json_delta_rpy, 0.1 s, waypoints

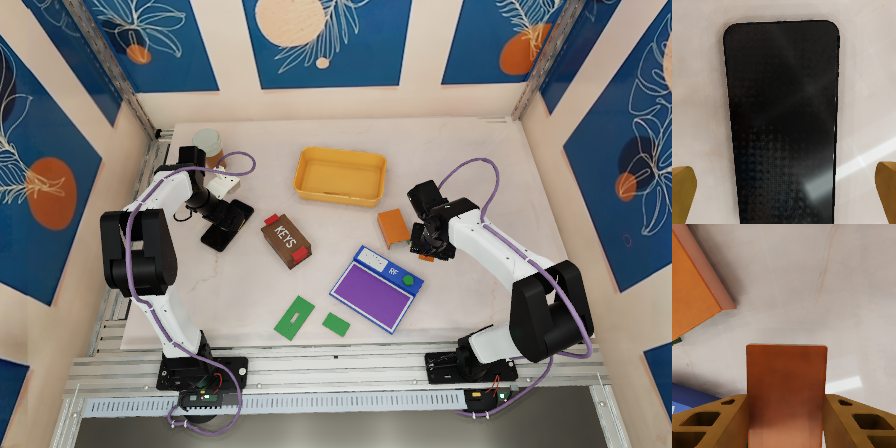R 263 -232 87, 24 -7 -97, -29 -96 0, 36. L 390 298 61, 21 -13 -97, -51 -86 0, 93. Camera -172 -12 961, 51 0 -86, -2 -100 -2

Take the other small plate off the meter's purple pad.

{"right": {"position": {"x": 8.2, "y": -21.0, "z": -20.5}, "rotation": {"roll": 0.1, "pitch": 0.1, "yaw": 1.7}, "grip": 0.29}, "left": {"position": {"x": 0.5, "y": 0.2, "z": -0.4}, "rotation": {"roll": 0.1, "pitch": 0.3, "yaw": 0.0}}}
